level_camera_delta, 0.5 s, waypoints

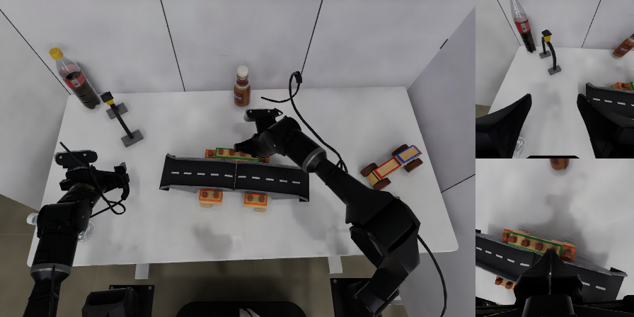R 47 740 378, -22 93 30, 97 18 15, 0. L -325 667 290, -8 68 73, 99 0 10, 79. Camera 852, 0 90 43, 100 0 0

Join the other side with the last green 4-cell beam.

R501485498499500499500 L500500500500500500501
